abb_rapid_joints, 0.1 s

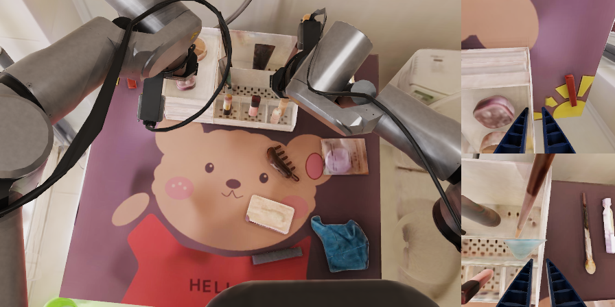R joints -72 -40 62 -74 127 -73 145, 535 -139 65, 38 -4 -93, -3 -100 3, 16. L joints -98 33 -95 -51 -82 -67 55, 549 127 110, 18 7 -98, 10 99 9, 16. Camera 141 30 862, 31 -4 -95, -1 -100 4
T_ROB_R: MoveAbsJ [-71.8,-39.6,62.4,-74.2,127.2,-72.9,144.9], vmax, fine, tool0;
T_ROB_R: g_MoveTo 16.3;
T_ROB_L: MoveAbsJ [-98.0,32.6,-94.5,-51.5,-82.1,-67.2,54.9], vmax, fine, tool0;
T_ROB_L: g_MoveTo 15.8;

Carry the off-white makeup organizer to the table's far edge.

T_ROB_R: MoveAbsJ [-71.9,-40.4,62.2,-76.0,127.2,-73.9,145.7], vmax, fine, tool0;
T_ROB_R: g_MoveTo 16.2;
T_ROB_L: MoveAbsJ [-98.9,33.6,-94.3,-52.8,-81.9,-67.8,54.3], vmax, fine, tool0;
T_ROB_L: g_MoveTo 15.9;
